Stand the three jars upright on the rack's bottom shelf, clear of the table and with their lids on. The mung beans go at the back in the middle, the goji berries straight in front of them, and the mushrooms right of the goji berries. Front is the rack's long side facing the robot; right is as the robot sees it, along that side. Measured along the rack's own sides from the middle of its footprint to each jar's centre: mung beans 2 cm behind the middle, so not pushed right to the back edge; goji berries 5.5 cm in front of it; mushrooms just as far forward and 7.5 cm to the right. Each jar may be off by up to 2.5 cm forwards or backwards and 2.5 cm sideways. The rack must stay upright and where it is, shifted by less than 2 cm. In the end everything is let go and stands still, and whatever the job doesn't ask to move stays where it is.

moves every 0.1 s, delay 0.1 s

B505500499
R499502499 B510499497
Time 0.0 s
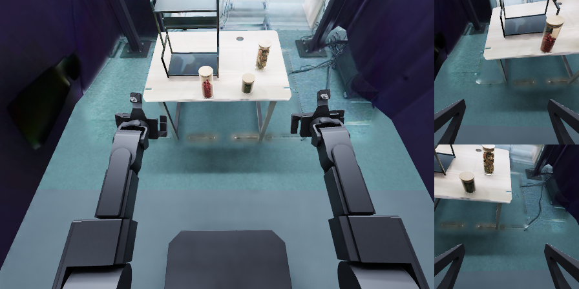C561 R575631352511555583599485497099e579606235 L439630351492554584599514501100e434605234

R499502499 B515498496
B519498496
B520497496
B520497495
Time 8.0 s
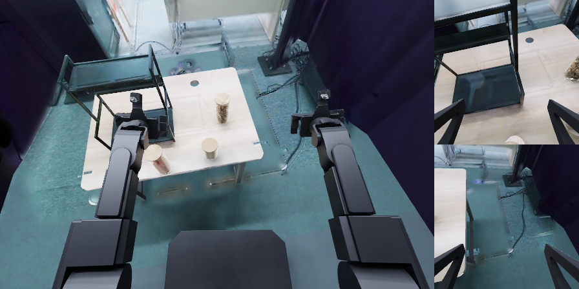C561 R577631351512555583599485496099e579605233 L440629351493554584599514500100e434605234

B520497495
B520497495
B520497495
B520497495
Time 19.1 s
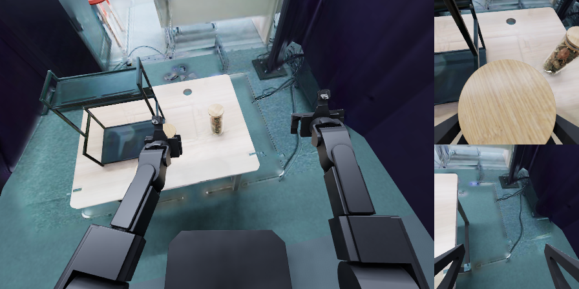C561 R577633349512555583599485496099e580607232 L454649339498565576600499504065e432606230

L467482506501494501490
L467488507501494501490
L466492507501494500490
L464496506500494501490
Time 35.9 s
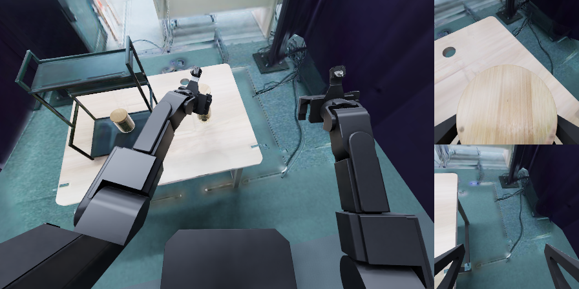C562 R573614347512555583599485495099e577606232 L483635371533565568590499457065e436597267

L501499496
L501500496
L500499497
L500498499
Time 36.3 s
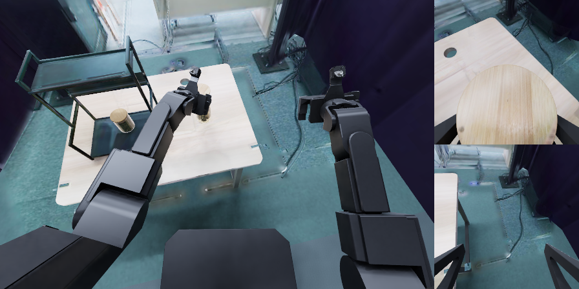C562 R573614347512555583599485495099e577606232 L483634370533565569590499457065e436598266

L500498500
hold
hold
L494494496
L488490492500498500490
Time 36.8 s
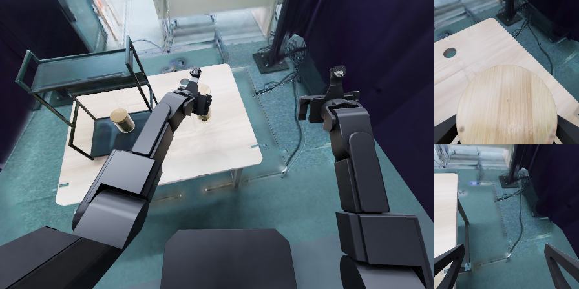C562 R573614347512555583599485495099e577606232 L483634369533565569590499457065e435598265

L473481486501495500490
L464474481501493500490
L457467478502493501490
L457463477503493500490
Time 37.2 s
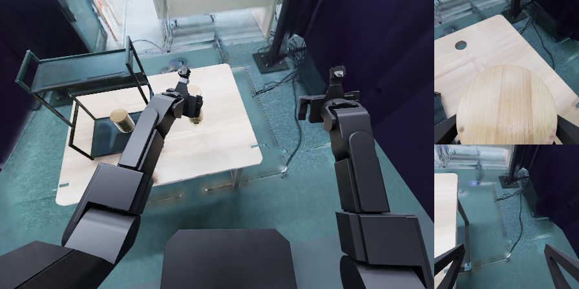C562 R573614347512555583599485495099e577606232 L474628362529566569593498463065e431601257

L462466481503493500490
L467472483502494500490
L471476484502495500490
L480484490502497501490
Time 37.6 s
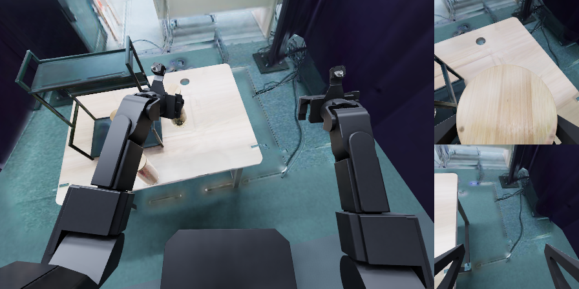C562 R573614347512555583599485495099e577606232 L460618354523565572596498471065e424602247

L477487490501497501490
L473485487500496500490
L464482483501494501490
L475488490501496502490
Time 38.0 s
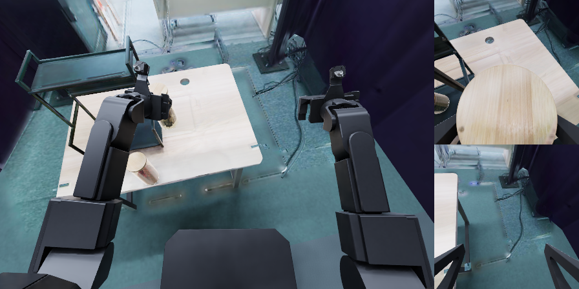C562 R573614347512555583599485495099e577606232 L451613349520565573597498475065e420602242

L477490490501497501490
L472490487501496500490
L460489483501494502490
L473493489500496502490
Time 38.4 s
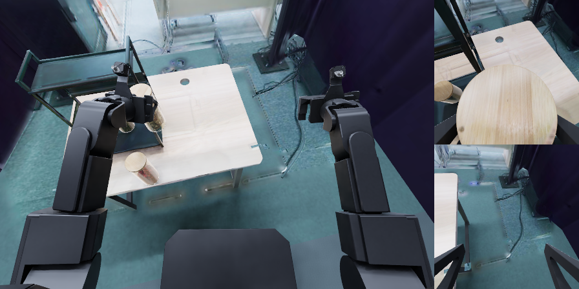C562 R573614347512555583599485495099e577606232 L442609344516564575598498480065e416601236

L475497492500497501490
L470500492500497500490
L466503491500496502490
L469514496500497502490
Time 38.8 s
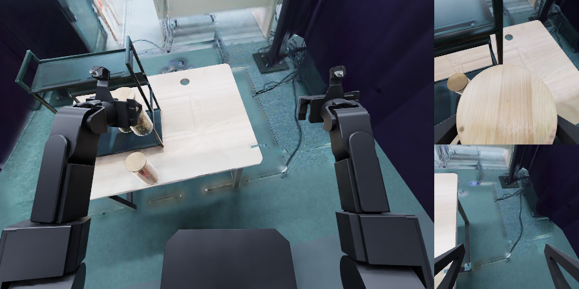C562 R573614347512555583599485495099e577606232 L432608341513564576599498484065e411599231

L474525502
L477524500497498501490
L480530502496498501490
L486532508498501500490
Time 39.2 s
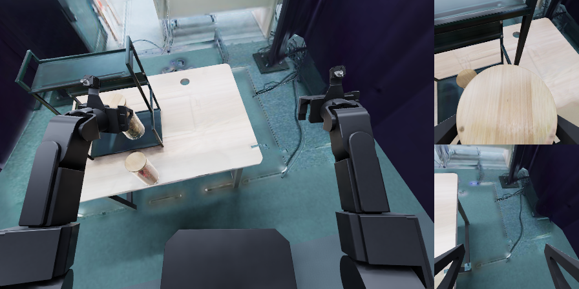C562 R573614347512555583599485495099e577606232 L425614341512562577599499485065e408598228

L485539511497501501490
L486528507497500501490
L490522512498501501490
L492522519501503502490
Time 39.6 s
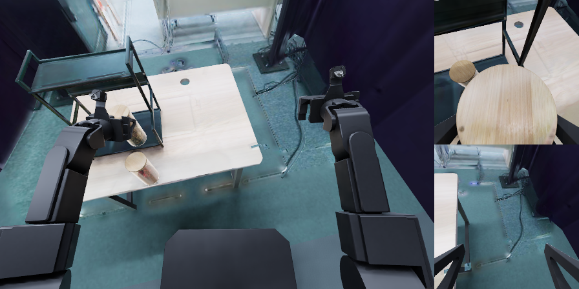C562 R573614347512555583599485495099e577606232 L422627342515564575599498483065e407597229

L490530520
L490523511497500502490
L493520510497501501490
L495515514
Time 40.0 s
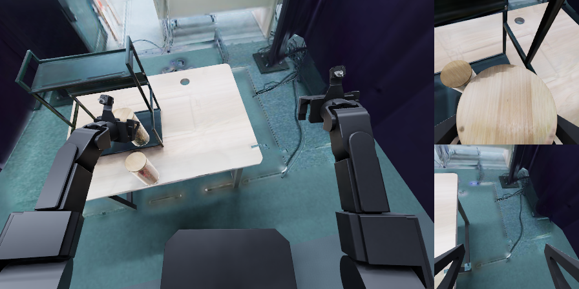C562 R573614347512555583599485495099e577606232 L421637347517564575598498480065e406596234

L494514516
L494513513500501502490
L497512510
L497506508
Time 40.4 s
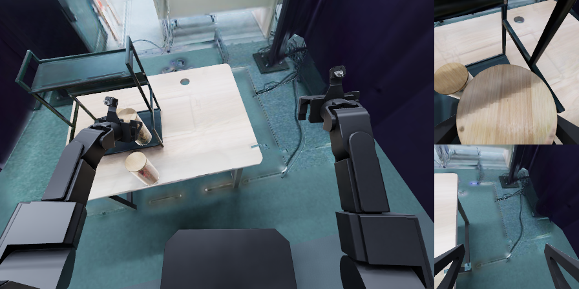C562 R573614347512555583599485495099e577606232 L421642350518563575598498478065e407596238

L497503509
L499502510
L499502511
L498503511
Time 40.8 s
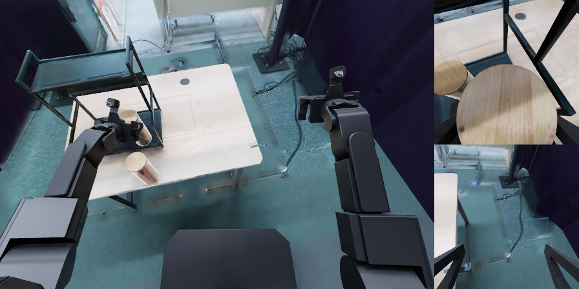C562 R573614347512555583599485495099e577606232 L420644352517564575598499478065e407595240

L500504510
L501503509
L502500508
L501499506
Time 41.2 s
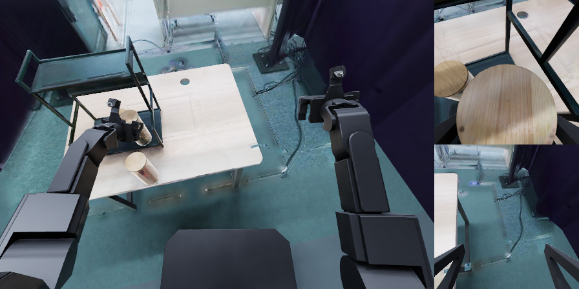C562 R573614347512555583599485495099e577606232 L419647353517564575598499479065e407595242

L501497507
L501496507
L501496507
L501497507
L501497505
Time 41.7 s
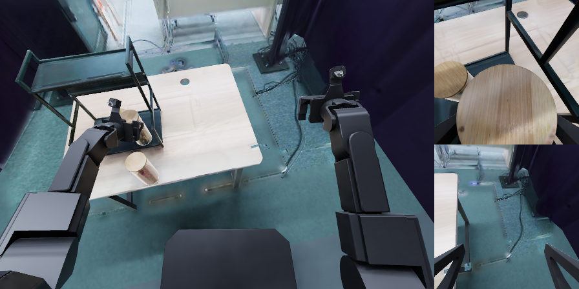C562 R573614347512555583599485495099e577606232 L419646354517564575598500478065e407595243

L501499502
hold
hold
hold
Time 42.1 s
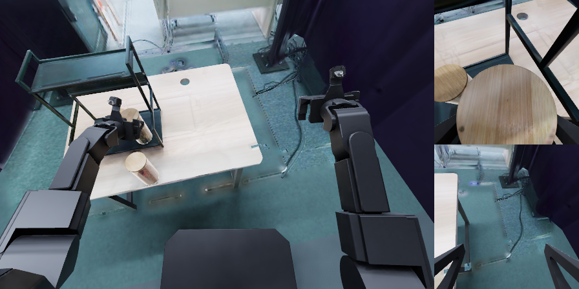C562 R573614347512555583599485495099e577606232 L420646355517564575598500478065e407595244

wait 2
L501502501
L503506501
L503509500
L502509500
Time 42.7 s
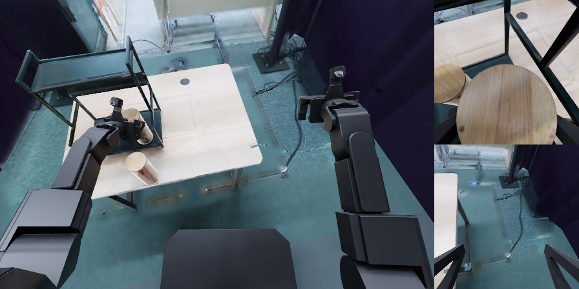C562 R573614347512555583599485495099e577606232 L420648355517564575598500478065e408595245

L499505500499500500521
L499502500499500500521
L499502498499500500518
L499504496
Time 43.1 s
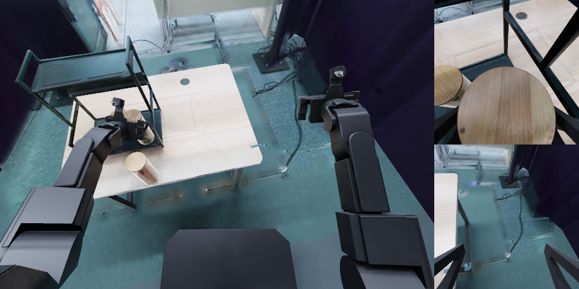C562 R573614347512555583599485495099e577606232 L421648356517563576598500478083e408595246

L499504496
L499504496
L499503496
L498499490
L497494484
L498489479
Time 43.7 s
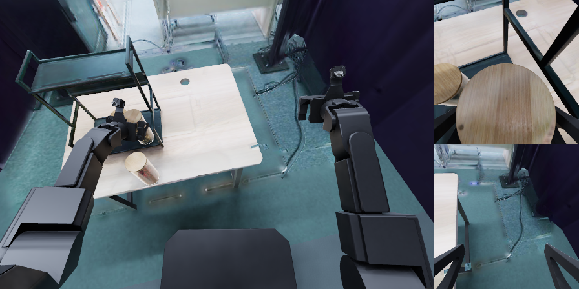C562 R573614347512555583599485495099e577606232 L421649355517564574597500477084e408595244

L496486476501498500500
L495480474501497500500
L499477471
L500475469503498500500
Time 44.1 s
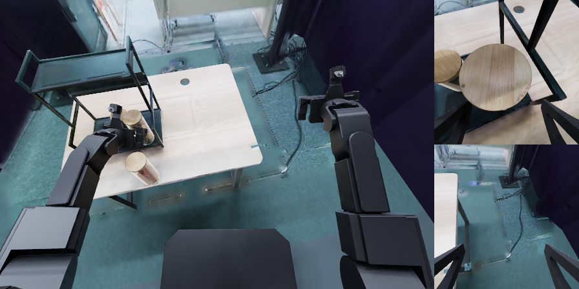C562 R573614347512555583599485495099e577606232 L422645345517566574598499479084e407597234

L500474467502497500500
L501480477
L503480478
L503479472502498500500
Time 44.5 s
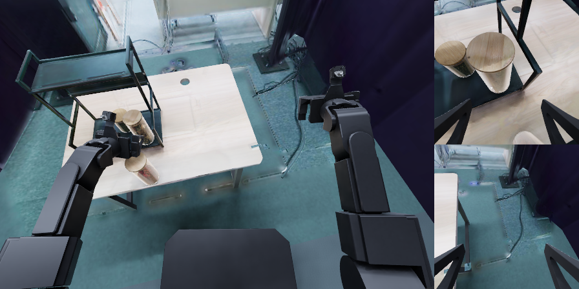C562 R573614347512555583599485495099e577606232 L423639335515565574598499481084e407597222

L504481464
L507486462501499500507
L507487464501498500507
L508489462
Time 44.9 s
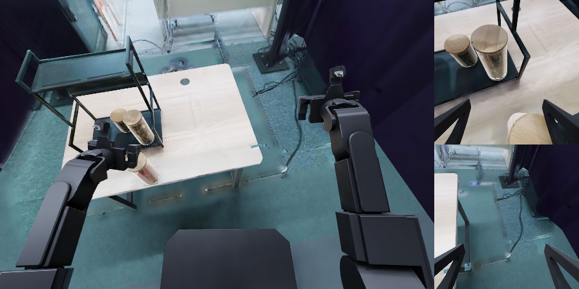C562 R573614347512555583599485495099e577606232 L424634322512565575599500484088e407596210

L507493474
L504498476501499500506
L503499475502498500506
L505504468
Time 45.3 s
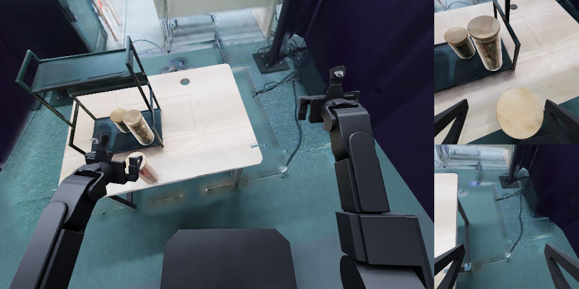C562 R573614347512555583599485495099e577606232 L426633312512564576599500484094e409595200

L504505472
L501499485
L500498488
L500500488
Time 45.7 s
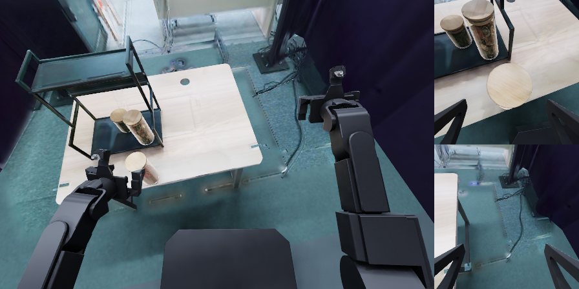C562 R573614347512555583599485495099e577606232 L428636304512564575599499485096e411593192

L500502486
L499501488
L499500490
L500500489500498500500
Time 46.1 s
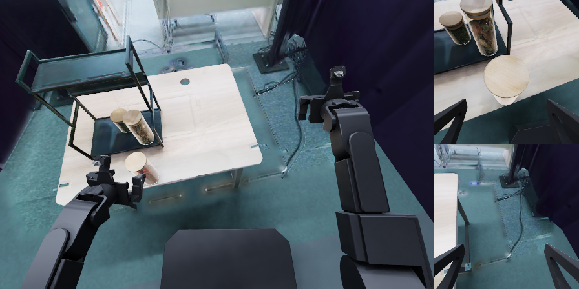C562 R573614347512555583599485495099e577606232 L429637301512564576599499485096e411592189

L500500489
L500499490
L498498494
L498497496
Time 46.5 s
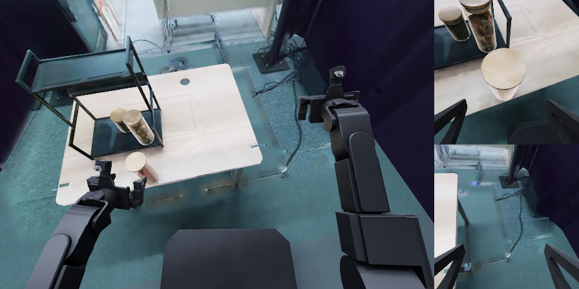C562 R573614347512555583599485495099e577606232 L429638298512565575599499486096e413591187

L498497497
L498497497
L498497497
L499497497
L499498498
hold
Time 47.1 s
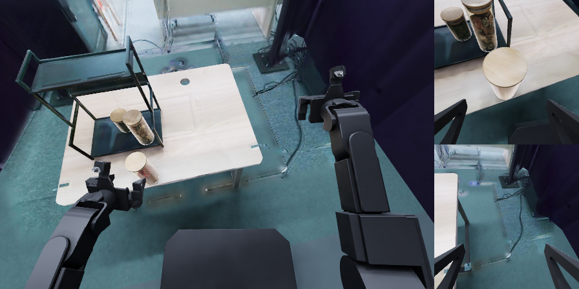C562 R573614347512555583599485495099e577606232 L429638297511564576599499486096e413591186

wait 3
L500504506
L501509512
L503516522
L505522532
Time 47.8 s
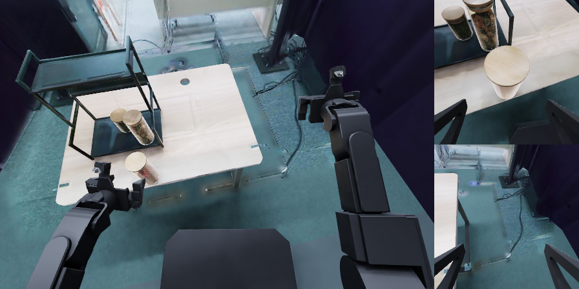C562 R573614347512555583599485495099e577606232 L428640298510565576599500487096e413592187

L505523535
L505523530
L504517519
L504511514
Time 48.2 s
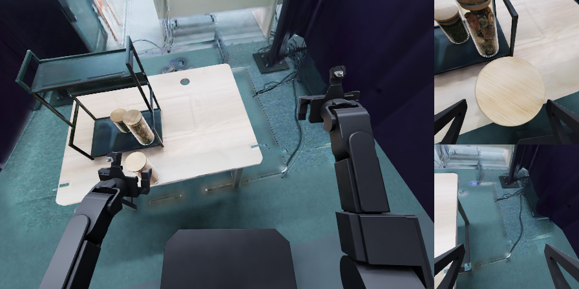C562 R573614347512555583599485495099e577606232 L429647309510564576599500488096e415597197

L503509513
L504505512
L504501510
L503500507500501500493
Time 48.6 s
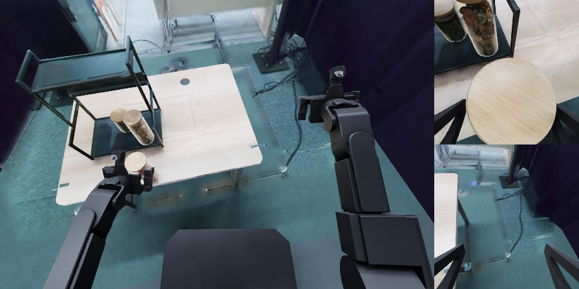C562 R573614347512555583599485495099e577606232 L430650311510564576599500488096e415598200

L503500507500501500493
L503500508501501500491
L503500508501501500495
L502499506500500500492
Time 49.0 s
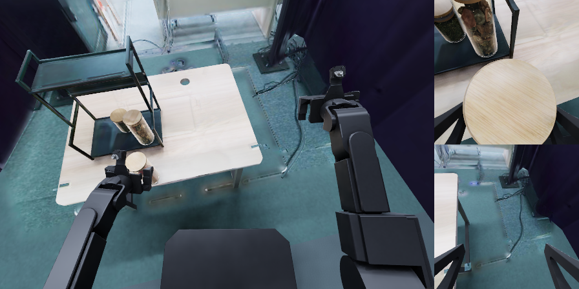C562 R573614347512555583599485495099e577606232 L430650312510564576599500487085e415599201

L501500503500500500494
L502500501500500500460
L500500501500500500460
L501499501500500500460
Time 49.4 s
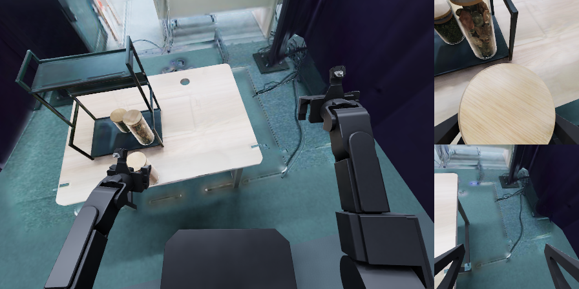C562 R573614347512555583599485495099e577606232 L430651313510564576599500487065e416599202

L500499501500500500460
L501499501500500500460
L499496501
L499492501
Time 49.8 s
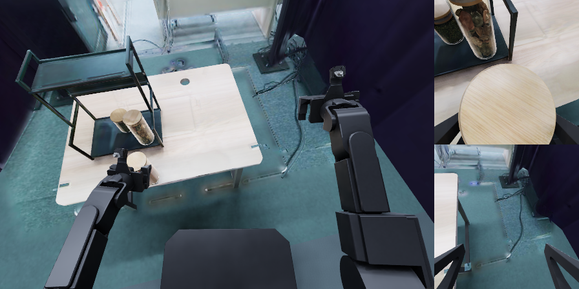C562 R573614347512555583599485495099e577606232 L431651313510564576599500487066e416599202

L496485501
L492479501
L490477504
L487477505503500501490
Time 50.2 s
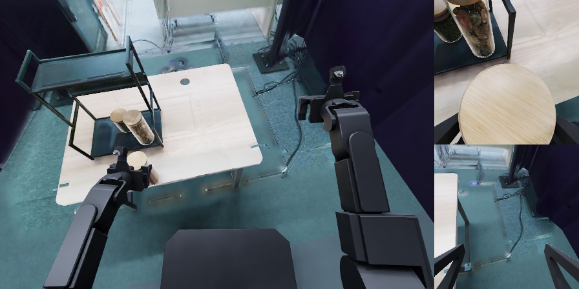C562 R573614347512555583599485495099e577606232 L431649313511567574599498487066e415599202

L488484503
L492487503
L495489502
L495489502
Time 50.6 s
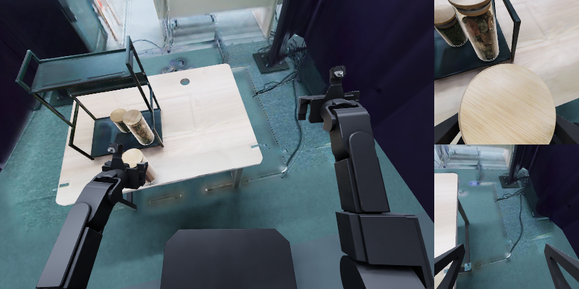C562 R573614347512555583599485495099e577606232 L429646313510566574599499487066e414598202

L495489502
L495493501
L498497499
L499498499
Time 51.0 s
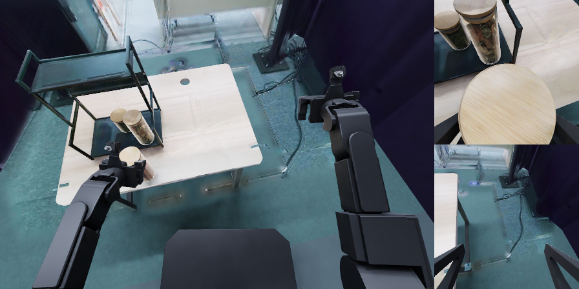C562 R573614347512555583599485495099e577606232 L428644314510565575599500487066e413598202

hold
hold
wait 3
L494498506500501500490
L487497512
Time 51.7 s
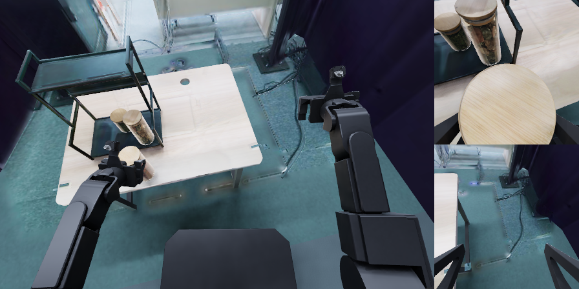C562 R573614347512555583599485495099e577606232 L428643314511565575599499486066e412598203

L476498521500502501490
L471494530
L469494529500501501490
L471496527500502501490
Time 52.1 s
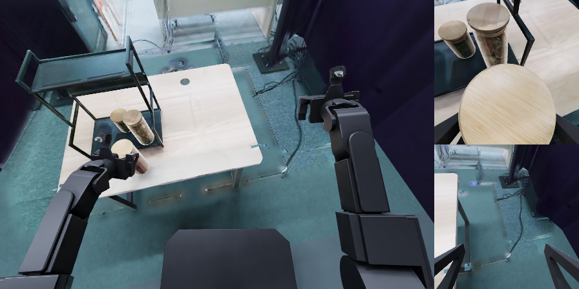C562 R573614347512555583599485495099e577606232 L421642321514564575598499482066e407596209

L471499527499502501490
L470497530499501500490
L479499520
L480501520500501500490
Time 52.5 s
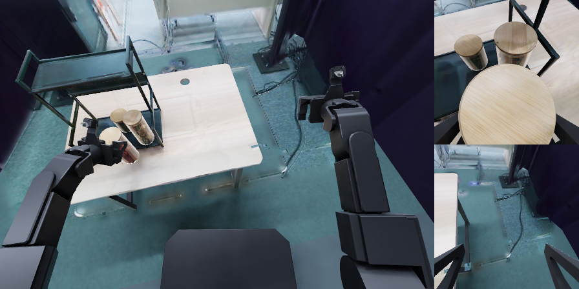C562 R573614347512555583599485495099e577606232 L410639331516564575598500479066e400593220

L481503523499503499490
L472501529
L477498522500499501490
L487504517
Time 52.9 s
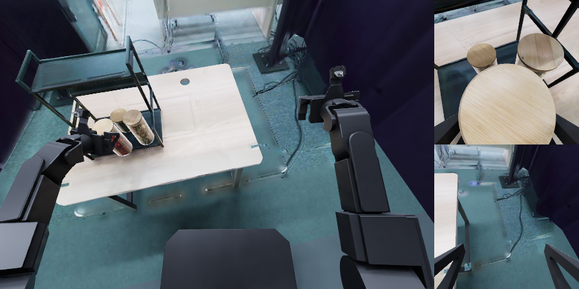C562 R573614347512555583599485495099e577606232 L403638339518564575597499476066e396590229

L494511515498502500490
L492509517
L489506515
L491504510
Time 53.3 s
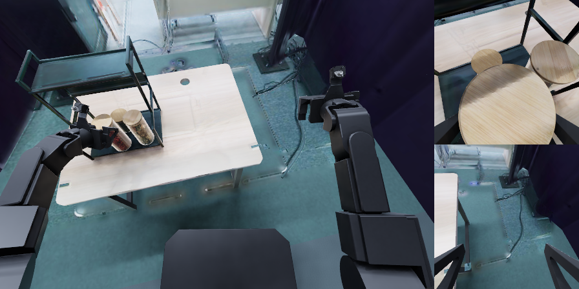C562 R573614347512555583599485495099e577606232 L400640345520564574597498475066e395588235

L496505509
L499507508
L500506509
L501507509
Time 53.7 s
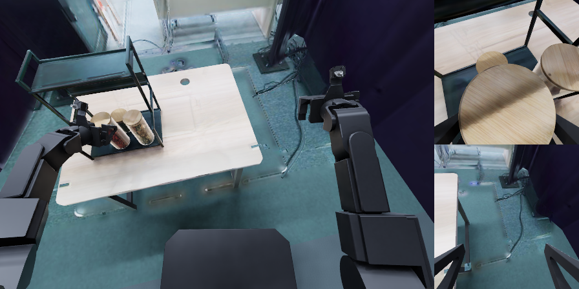C562 R573614347512555583599485495099e577606232 L398641348520564575597499475066e395587239

L503507509
L503506508
L503504506
L504503504
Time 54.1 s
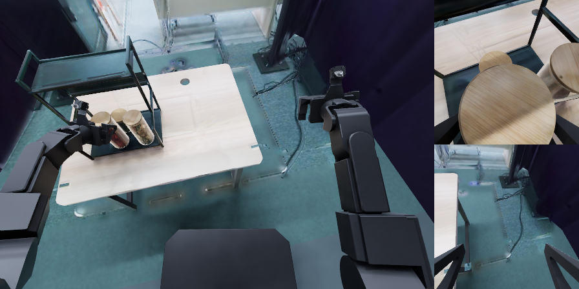C562 R573614347512555583599485495099e577606232 L397643349519564574597500476066e395587241

L505502504
L505502504
L504501504
L502500502
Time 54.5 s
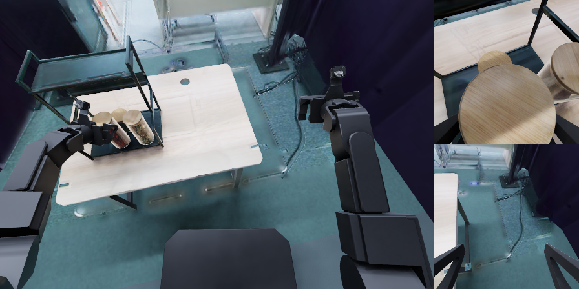C562 R573614347512555583599485495099e577606232 L398644350519565574597500475066e395587242

hold
hold
hold
L501503500
L502505500
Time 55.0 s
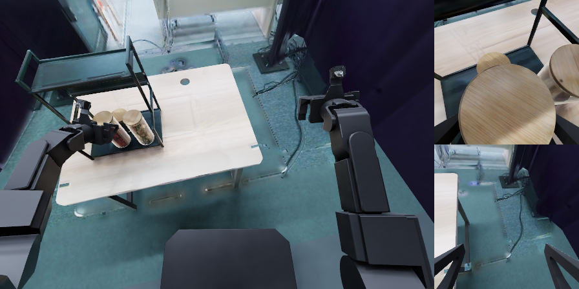C562 R573614347512555583599485495099e577606232 L398644350519564574597500475066e395587243

L503507500
L502509500
L500508500
L500505500
